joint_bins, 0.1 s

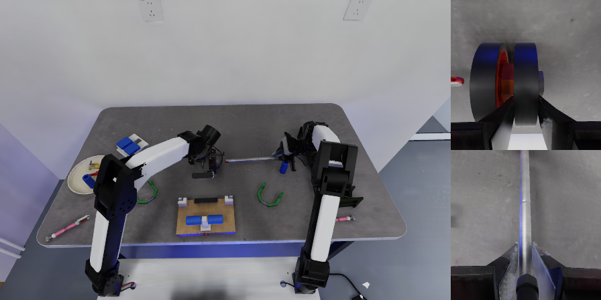R joints -10 129 102 -60 -45 -108, 461 -271 68, 17 68 -71, 97 2 25, 13. L joints -38 122 102 -46 -19 143, 430 31 100, 47 2 -88, -4 100 0, 24. Camera -126 -53 815, 64 -1 -76, -1 -100 0

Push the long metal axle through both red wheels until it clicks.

129 128 127 130 128 128 0 128 128 128 128 128 128 0
